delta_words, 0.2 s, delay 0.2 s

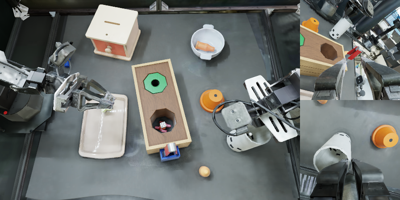R 249 542 156, -3 100 0, -32 -1 95, 4. L -115 482 188, 97 17 -17, -1 -70 -72, 25. Camera 696, -3 93 37, 100 4 0

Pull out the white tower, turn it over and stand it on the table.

R right 4 down 16 near 1 ccw 1 tipright 2 close 4 L right 4 up 1 away 6 ccw 1 open 1
